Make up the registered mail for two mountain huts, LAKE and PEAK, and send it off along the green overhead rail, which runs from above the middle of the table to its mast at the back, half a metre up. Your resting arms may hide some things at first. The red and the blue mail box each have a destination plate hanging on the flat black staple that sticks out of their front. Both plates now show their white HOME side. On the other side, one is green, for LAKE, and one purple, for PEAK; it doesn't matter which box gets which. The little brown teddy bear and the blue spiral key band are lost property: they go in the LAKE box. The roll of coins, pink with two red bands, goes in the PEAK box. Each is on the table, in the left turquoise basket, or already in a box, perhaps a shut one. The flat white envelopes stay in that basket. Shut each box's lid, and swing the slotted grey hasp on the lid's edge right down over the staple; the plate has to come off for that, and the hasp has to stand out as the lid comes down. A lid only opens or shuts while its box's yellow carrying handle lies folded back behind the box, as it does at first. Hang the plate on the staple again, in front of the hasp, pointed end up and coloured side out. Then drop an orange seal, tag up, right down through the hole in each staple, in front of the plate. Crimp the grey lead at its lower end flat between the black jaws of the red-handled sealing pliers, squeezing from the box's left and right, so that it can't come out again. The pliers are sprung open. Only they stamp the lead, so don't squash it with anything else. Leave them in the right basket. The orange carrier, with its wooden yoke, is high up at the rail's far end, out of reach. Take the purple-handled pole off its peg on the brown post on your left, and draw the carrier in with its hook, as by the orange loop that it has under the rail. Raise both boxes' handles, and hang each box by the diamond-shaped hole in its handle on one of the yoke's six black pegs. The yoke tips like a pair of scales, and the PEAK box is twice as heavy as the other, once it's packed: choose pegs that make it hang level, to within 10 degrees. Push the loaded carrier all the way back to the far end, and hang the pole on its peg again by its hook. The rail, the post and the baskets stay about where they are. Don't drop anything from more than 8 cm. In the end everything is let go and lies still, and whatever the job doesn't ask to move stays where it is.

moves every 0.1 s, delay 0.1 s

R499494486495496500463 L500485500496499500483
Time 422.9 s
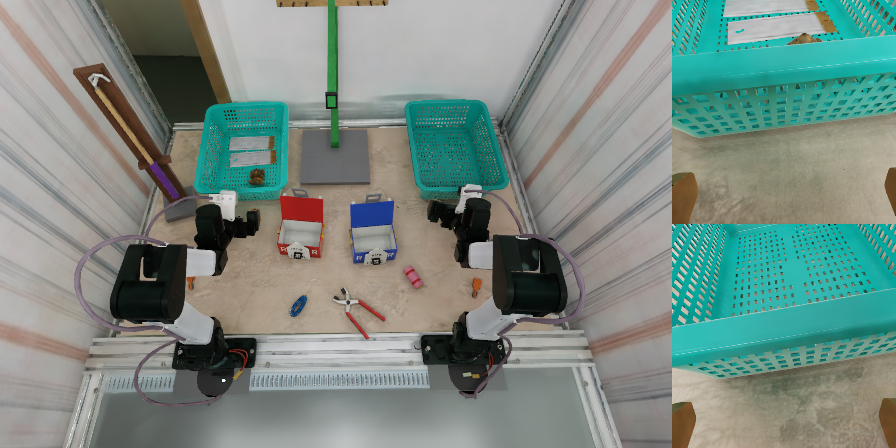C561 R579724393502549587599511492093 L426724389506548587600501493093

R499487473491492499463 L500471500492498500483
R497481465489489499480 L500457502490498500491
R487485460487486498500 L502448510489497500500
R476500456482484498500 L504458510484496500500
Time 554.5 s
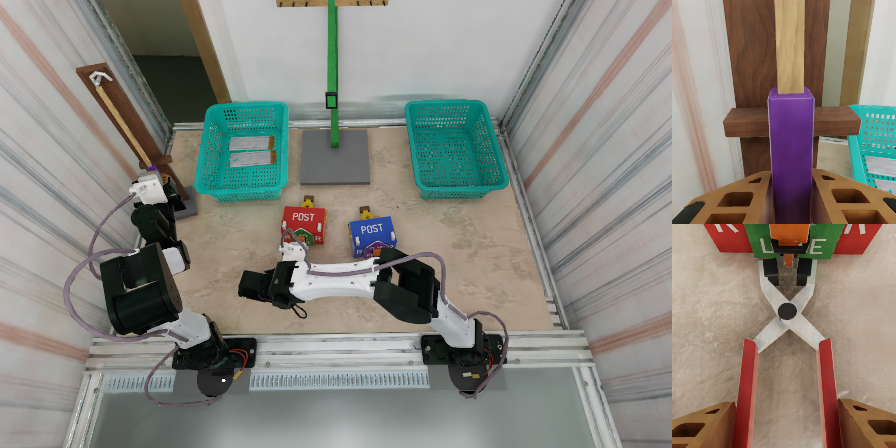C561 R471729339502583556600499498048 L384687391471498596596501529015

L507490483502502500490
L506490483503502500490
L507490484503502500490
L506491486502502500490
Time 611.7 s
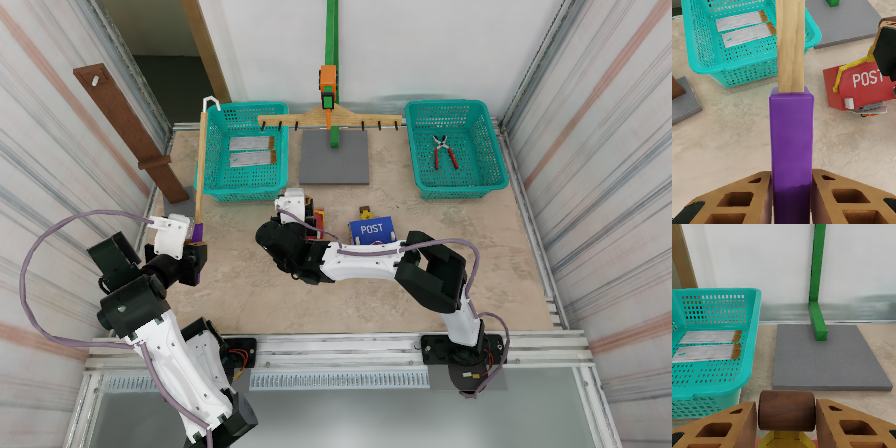C561 R473689376501516599600497499027 L426671335520559578597501475016

hold
hold
hold
hold
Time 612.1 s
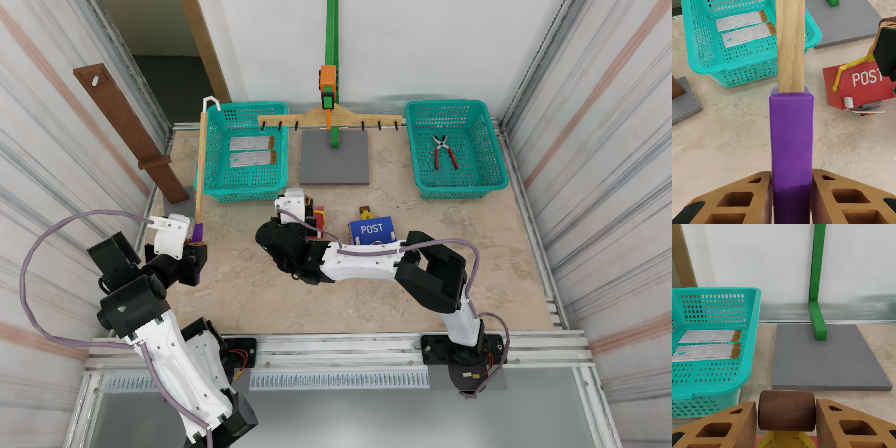C561 R473689376501516599600497499027 L426671335520559578597501475016

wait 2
R496480494503499500490
R493461489506499500490
R491444484508499500490
R491433481510501501490
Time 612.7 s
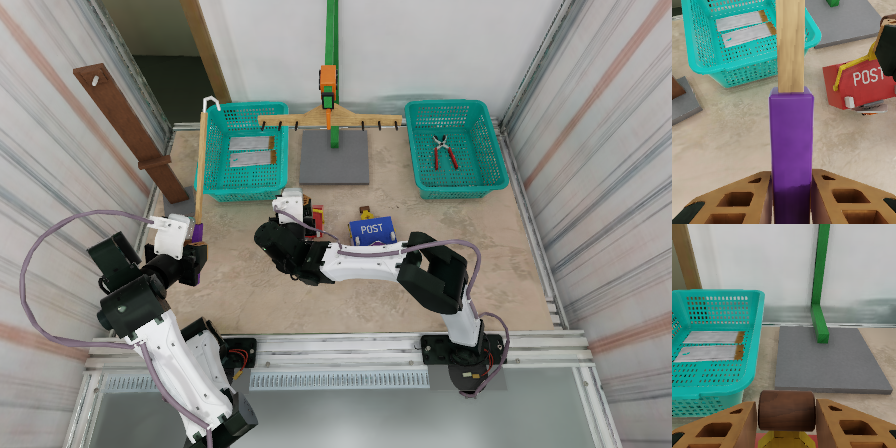C561 R470684373498514599600496503027 L426671335520559578597501475016

R495430483511503501490
R497433484511504500490
R498438487511504499490
R498439489510504498490
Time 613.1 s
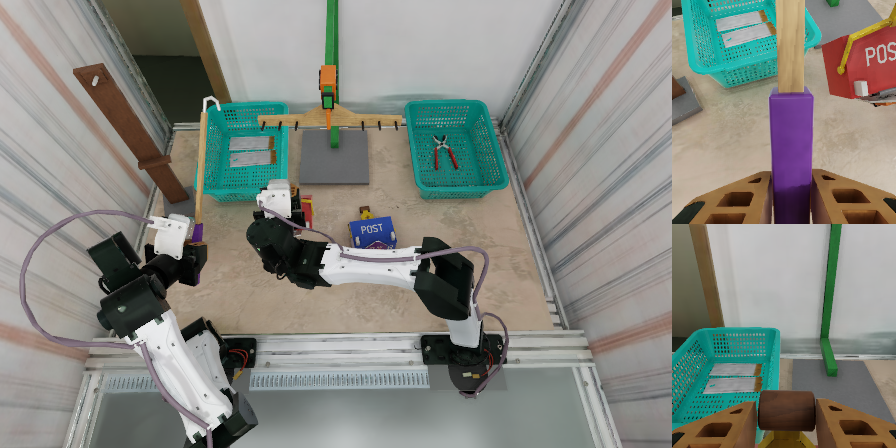C561 R467663368497503600600498503027 L426671335520559578597501475016

R497438491510504499490
R496438493509503499490
R494442496509502499490
R490451498508501496490
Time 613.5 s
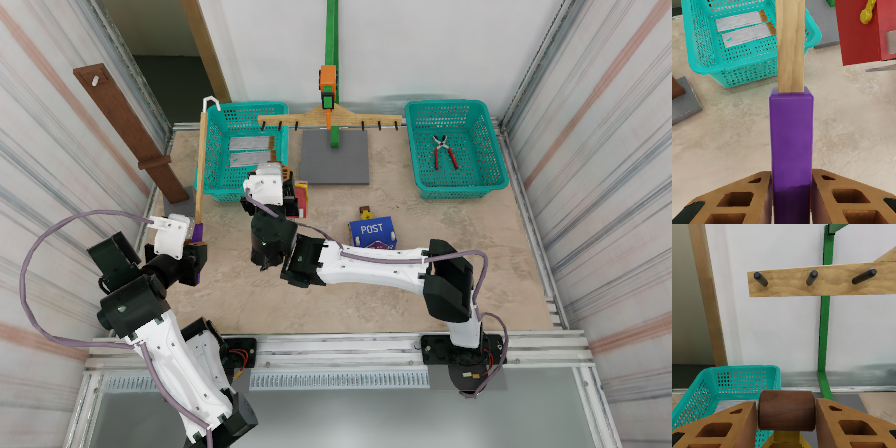C561 R468636365501492600600504499027 L426671335520559578597501475016

R484458500508500494490
R477466501508500491490
R471471501508499489490
R468473501508498488490
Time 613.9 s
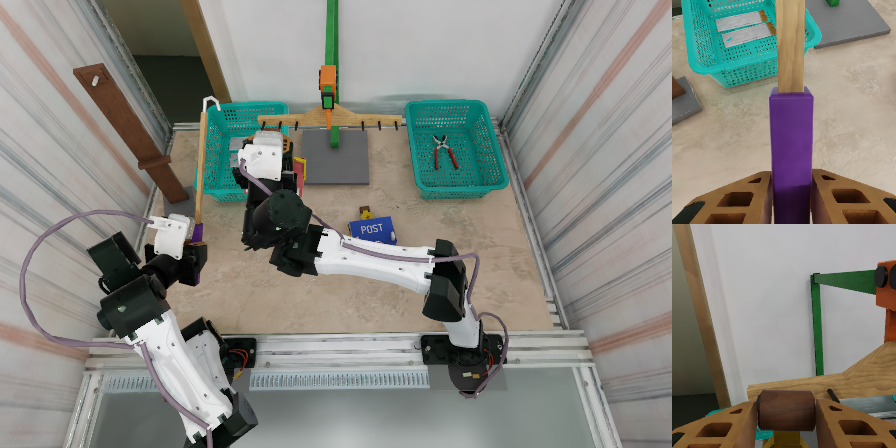C561 R468616364505485599600509497027 L426671335520559578597501475016

R470489501506497487490
R471503501505496487490
R470517502504496485490
R468520503503496486490
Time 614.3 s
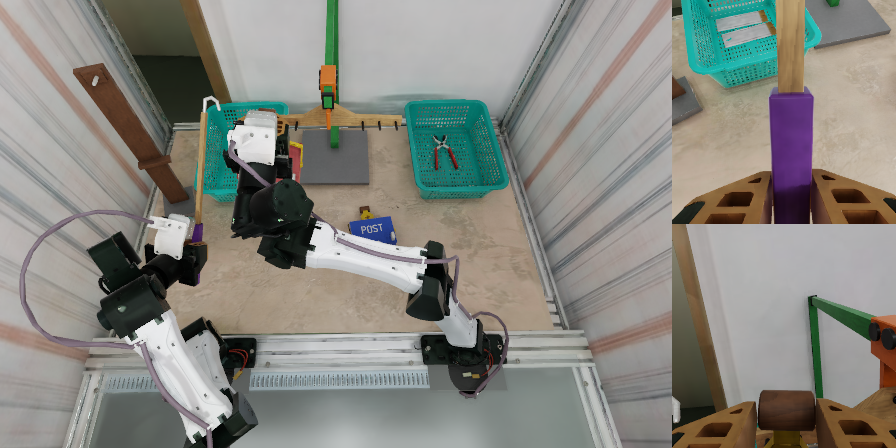C561 R469610364506483598600508495027 L426671335520559578597501475016

R468520503503495488490
R468520503503495489490
R470519503503495490490
R477513501503495492490
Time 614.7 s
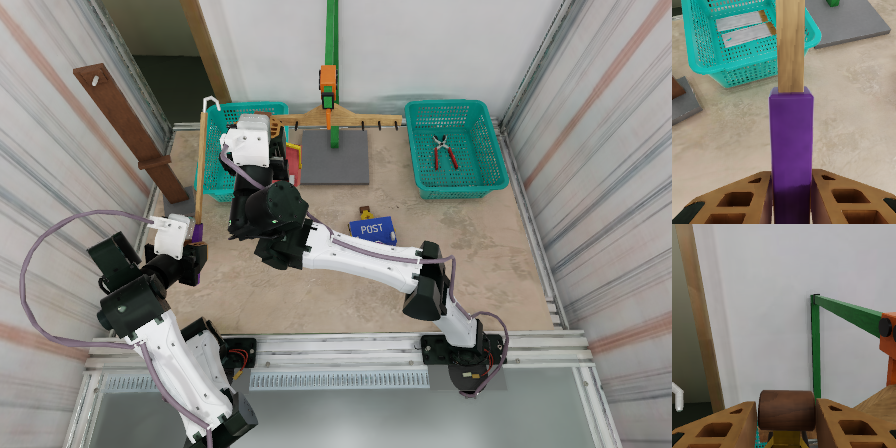C561 R464614365504483598600502496027 L426671335520559578597501475016

R487504500503496495490
R496498499502498498490
R500498500
hold
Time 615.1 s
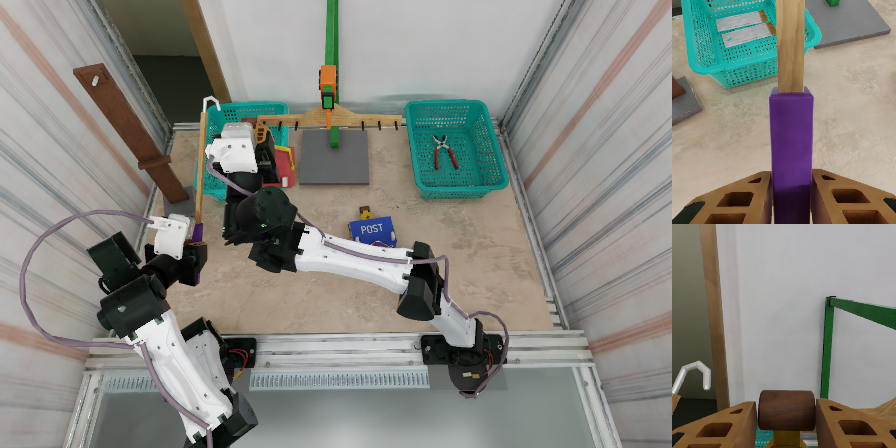C561 R460616365499480598600497500027 L426671335520559578597501475016

R502500500
R502500500
R502500500
R502500500
R502500500
R502500500
R502500500
hold
R502500500
R502500500
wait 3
R503502505
R504504509
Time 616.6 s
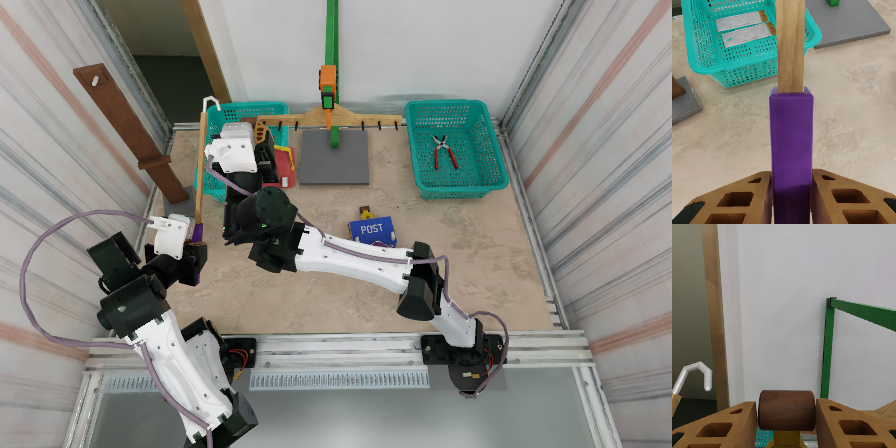C561 R460616365499480598600497500027 L426671335520559578597501475016

R506505513
R509502516
R510497518
R512492519501499503490
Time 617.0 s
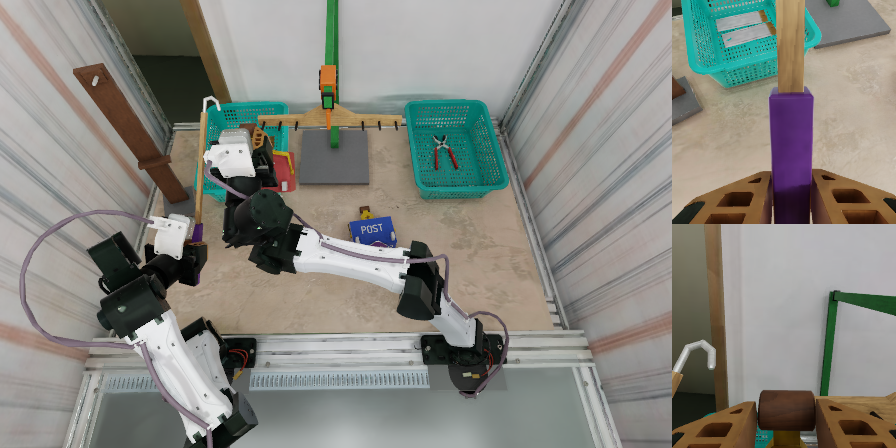C561 R459621367499482598600494500027 L426671335520559578597501475016

R511489518502499503490
R509489517502498503490
R509488516502498503490
R508488516502498503490
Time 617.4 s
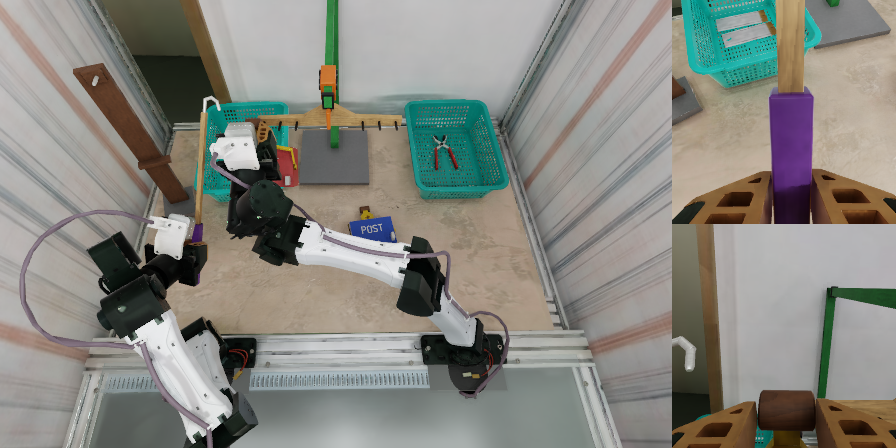C561 R460623372500482598600494499027 L426671335520559578597501475016

R508489517502498503490
R507490517501498503490
R507491517501498503490
R507491518501498503490
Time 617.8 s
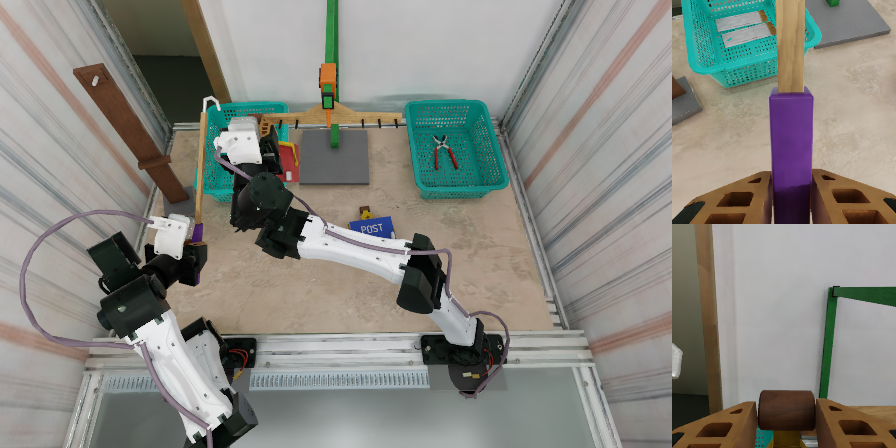C561 R460623375500482598600494499027 L426671335520559578597501475016

R507495515502498503490
R508500512502499503490
R509505509501499503490
R512507506501499504490
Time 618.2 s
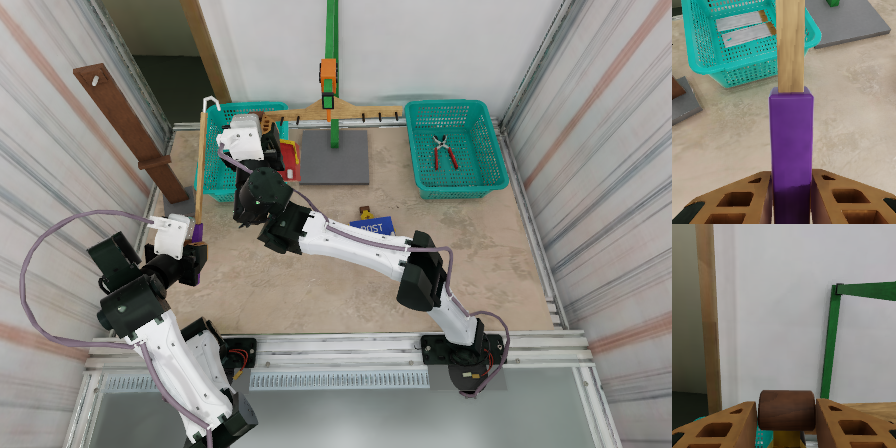C561 R459628378498483598600491500027 L426671335520559578597501475016

R518500504502499506490
R524491502503500509490
R525479502504500512490
R526474501505500514490
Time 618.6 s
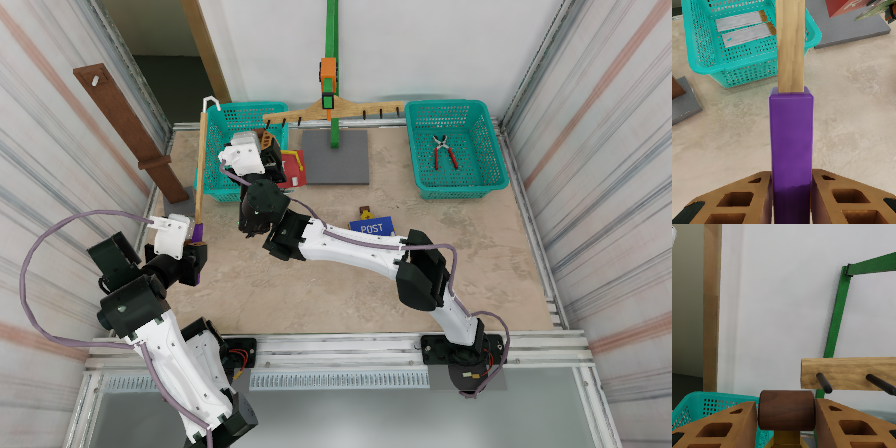C561 R460638379497485599599485501027 L426671335520559578597501475016

R525474500505500513490
R524478500504500512490
R522477501504500511490
R521478502503500511490
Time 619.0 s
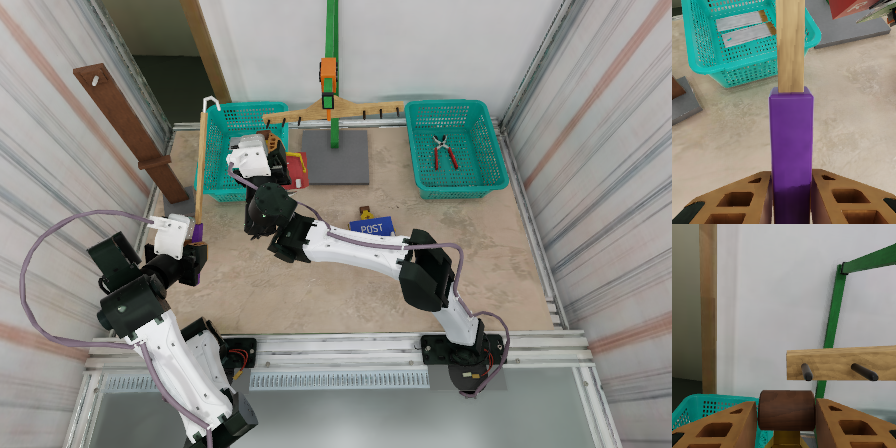C561 R461639379497484599599487501027 L426671335520559578597501475016

R522478502503500511490
R522479502503500510490
R523480502504500510490
R521478502504500510490
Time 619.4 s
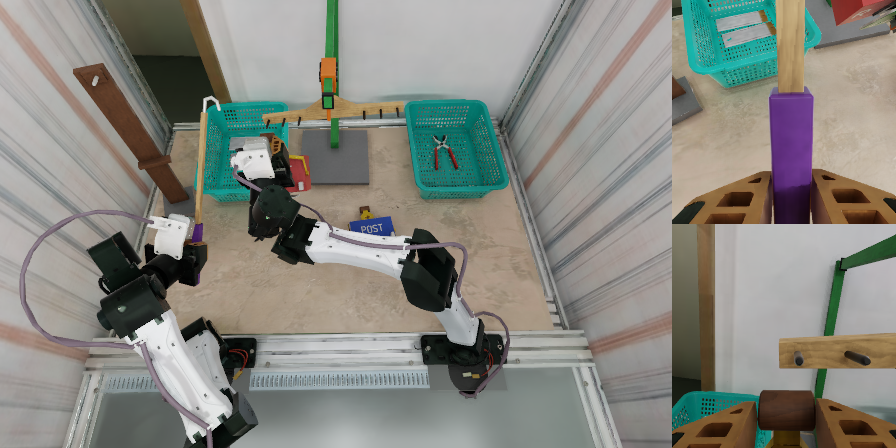C561 R463641379497484599599488501027 L426671335520559578597501475016

R519476502504500510490
R517473502504500510490
R516472501503500510490
R516473502503500509490
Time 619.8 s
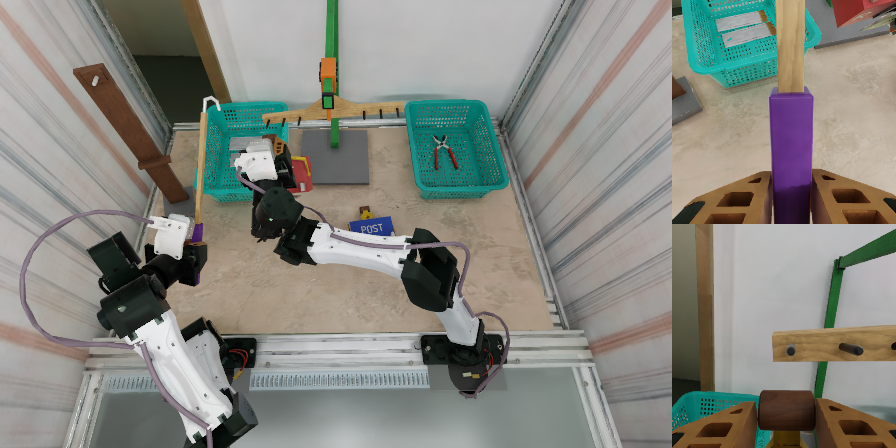C561 R464641379497484599599489501027 L426671335520559578597501475016

R516473502503500509490
R515476501503500508490
R510482500502500507490
R504491500501500504490
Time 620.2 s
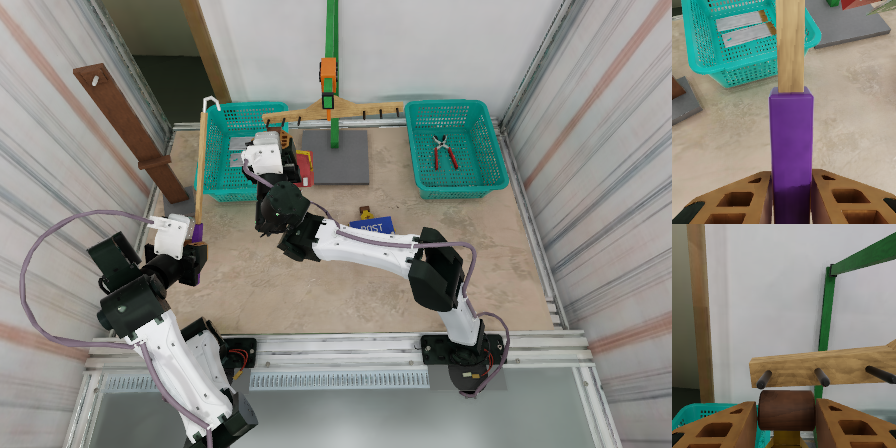C561 R467635379498481598600495501027 L426671335520559578597501475016

hold
hold
hold
hold
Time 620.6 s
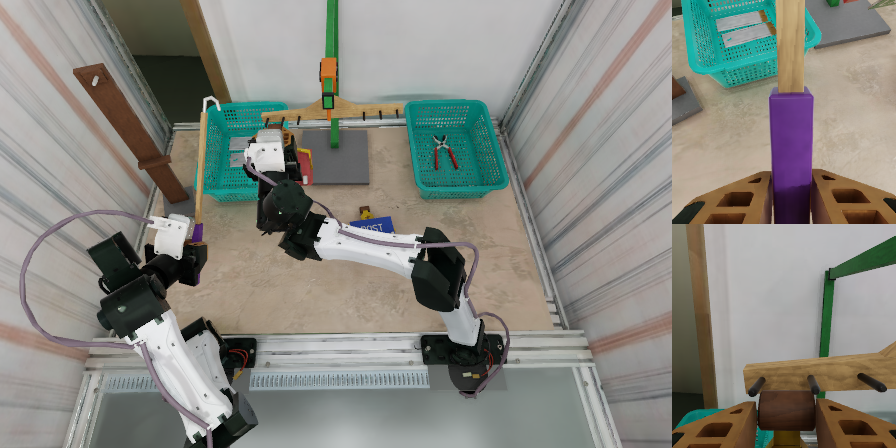C561 R467635379498481598600496501027 L426671335520559578597501475016

hold
hold
hold
R500503500
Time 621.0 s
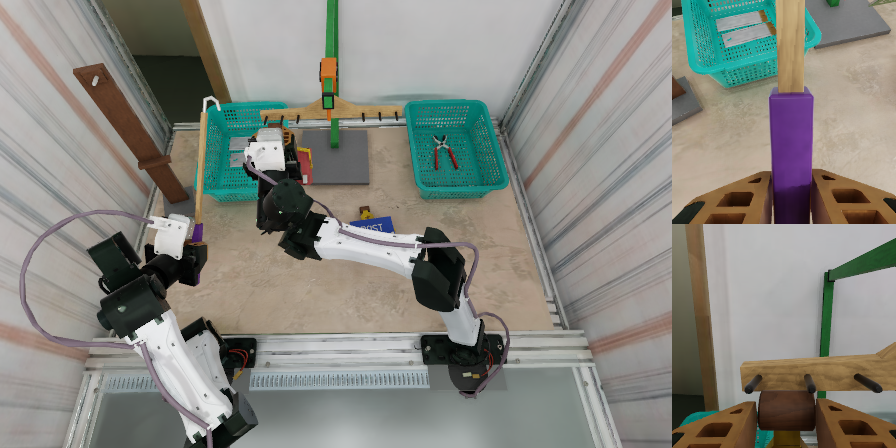C561 R468634379498480598600497501027 L426671335520559578597501475016

R499504500
R499504500
R498505495
R497505489
R496503484
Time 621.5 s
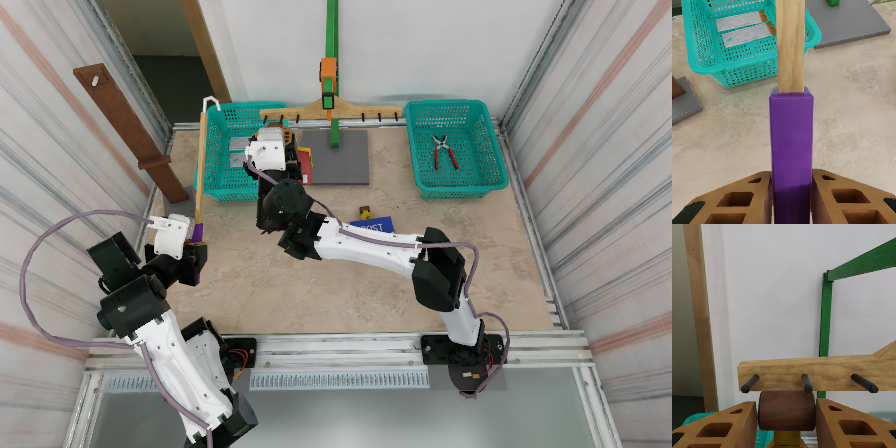C561 R468633379499480598600499500027 L426671335520559578597501475016

R494501480
R489492481500499497490
R487484485500499496490
R487476492500500496490
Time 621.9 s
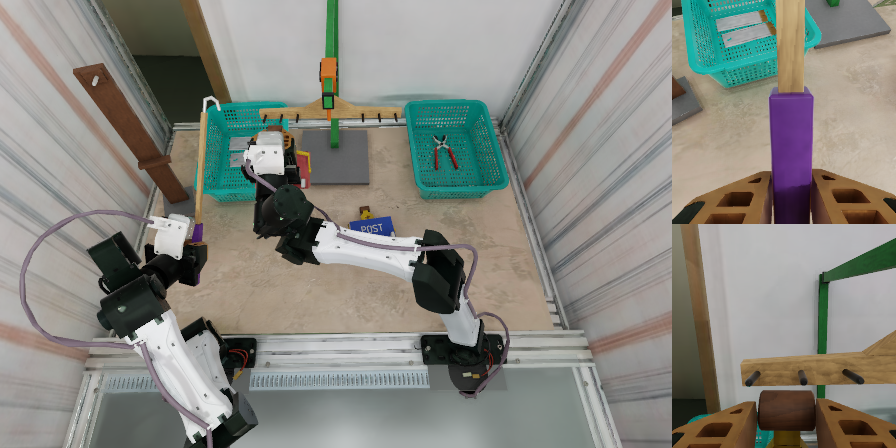C561 R468629375501479598600503500027 L426671335520559578597501475016

R484478496499500494490
R477492500497499489490
R468506504496499484490
R466521507495498482490
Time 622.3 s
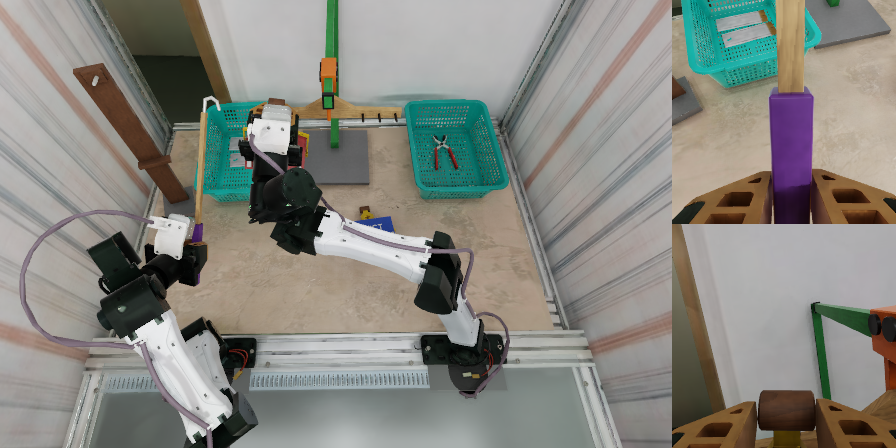C561 R471611374504476597599513499027 L426671335520559578597501475016

R466528509495498481490
R470530510495498482490
R473527509496498485490
R476525507497498488490
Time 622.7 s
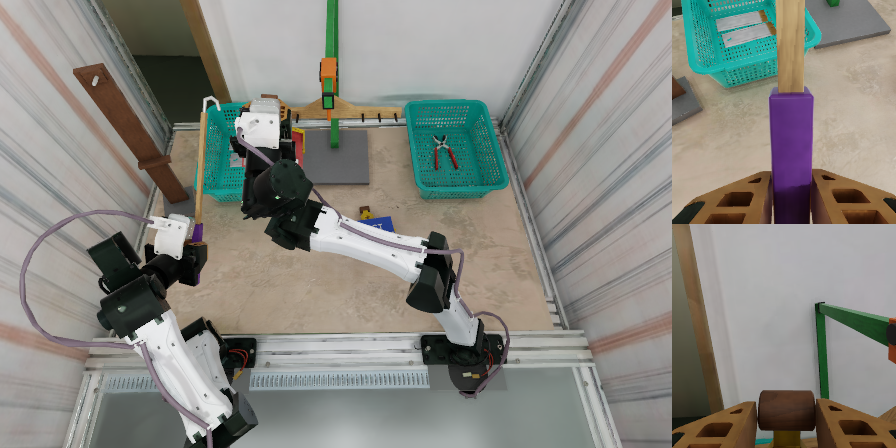C561 R468612375503479598600506499027 L426671335520559578597501475016

R477525505498498489490
R477525505498498490490
R477525505498498490490
R477524505498498490490
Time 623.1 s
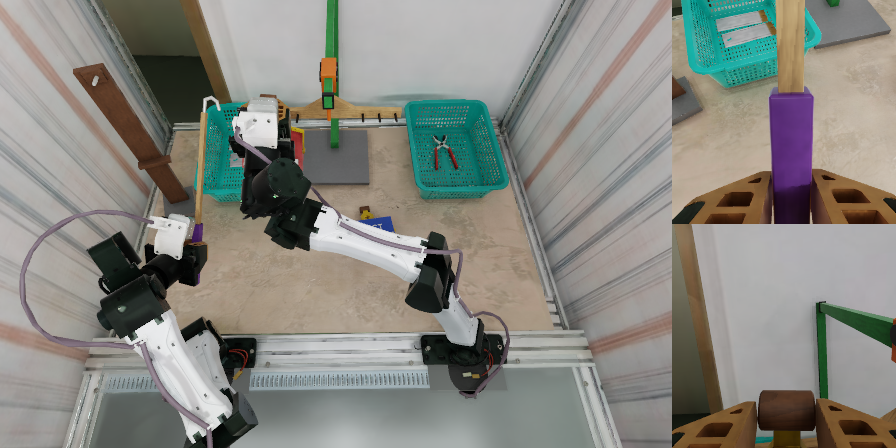C561 R467614375502479598600505499027 L426671335520559578597501475016

R480522504498498490490
R486514502499498493490
R494504500500498496490
R498497499
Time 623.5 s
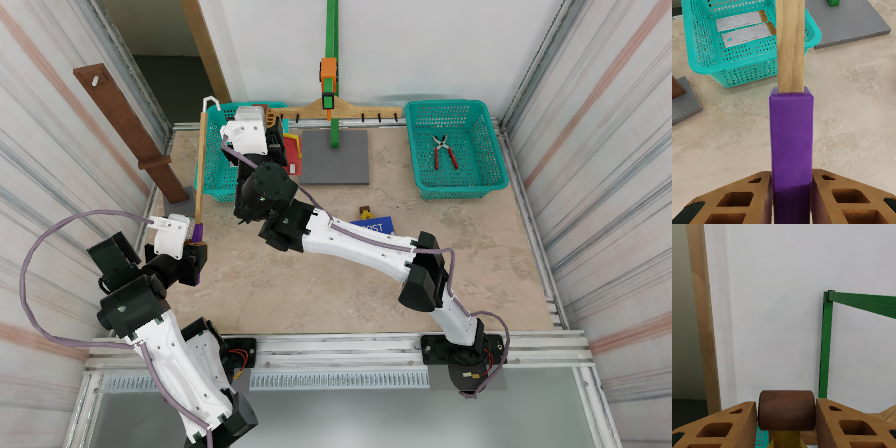C561 R463620377500481598600497499027 L426671335520559578597501475016

R500497499
R501497499
R502497499
R502498499
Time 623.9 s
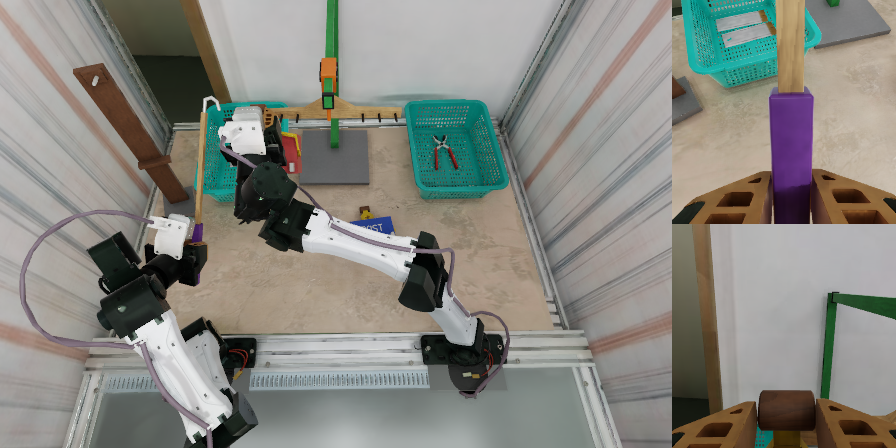C561 R462620377499481598600496500027 L426671335520559578597501475016

R502498499
R502498499
R502498500
R503498500
R502498500
R502498499
R502498499
R502498499
R502498500
R502498500
R502498499
R502499501
R502499503
R502498505
R502498506
R502498507
R502498509
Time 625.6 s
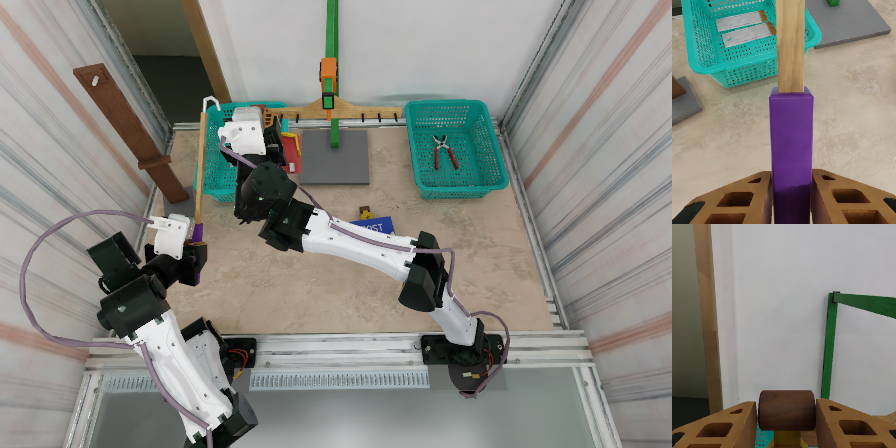C561 R462620378499481598600496500027 L426671335520559578597501475016

R501498509
R500498508
R500498509
R500498510
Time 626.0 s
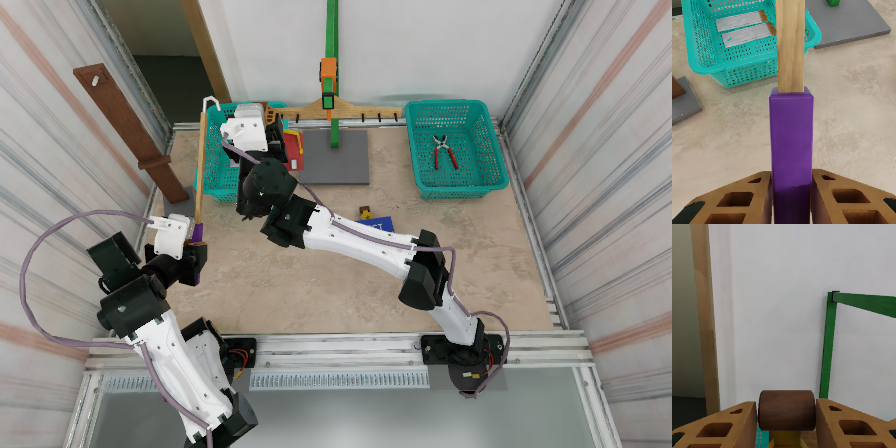C561 R463620380499481598600495500027 L426671335520559578597501475016

R500498511
R499498512
R499499512
R497502512
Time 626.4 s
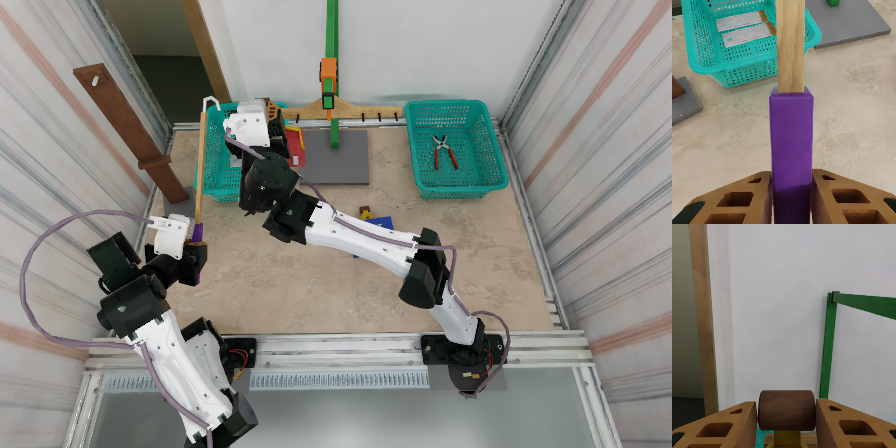C561 R463619381498480598600496501027 L426671335520559578597501475016

R497504511
R497505510
R497505508
R497506508
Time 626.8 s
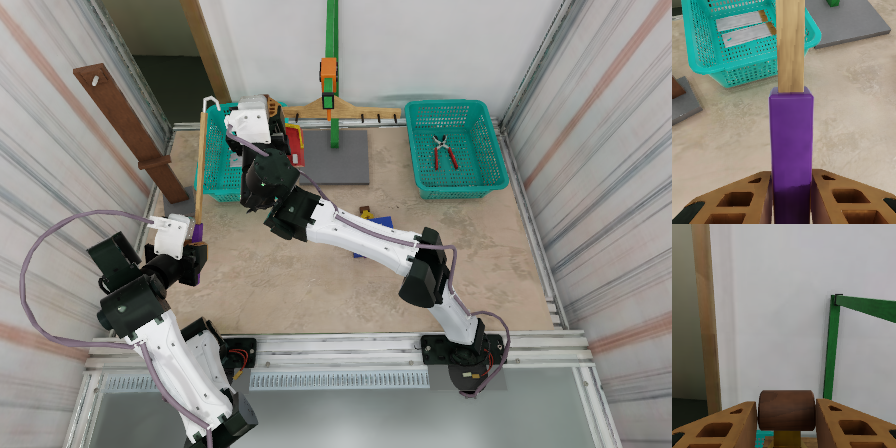C561 R463619382497480598600496502027 L426671335520559578597501475016

R497506508
R497506507
R497507505
R497506502
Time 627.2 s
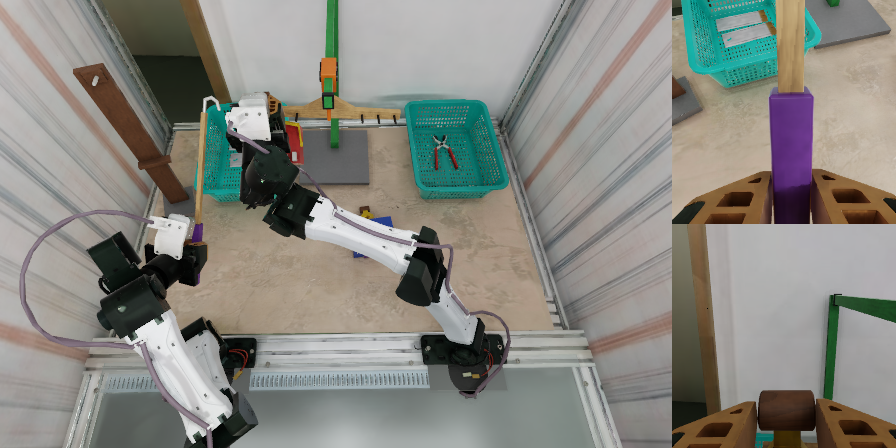C561 R463620385499480598600497501027 L426671335520559578597501475016

R498504499
R499502498
hold
hold
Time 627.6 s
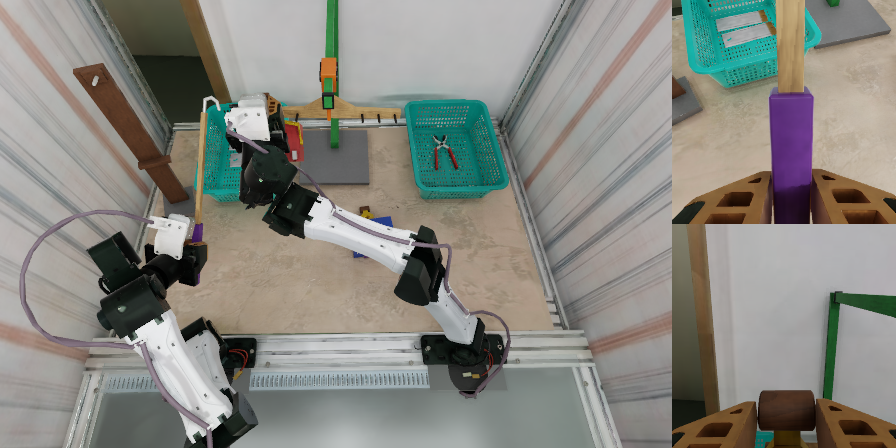C561 R463620385499480598600497501027 L426671335520559578597501475016

R501505499
R502510500
R503515501
R506516500
R508510497
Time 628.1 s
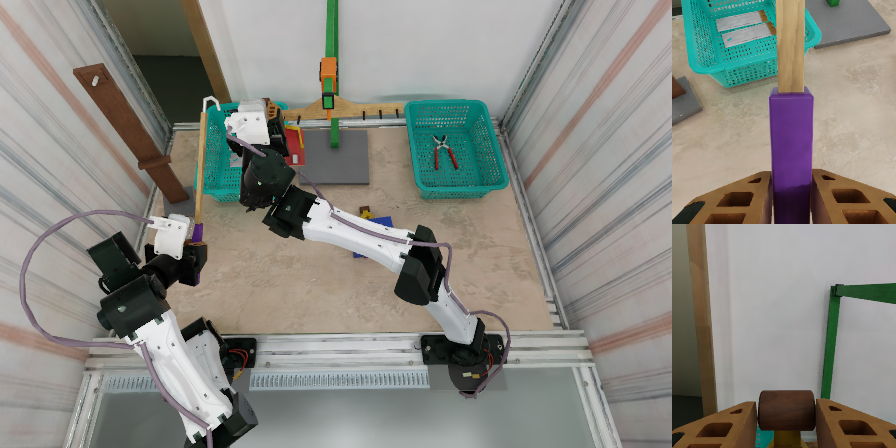C561 R463627387501482598600494498027 L426671335520559578597501475016

R510506494502498503490
R509502491502497504490
R509502492502497504490
R508501492502497504490
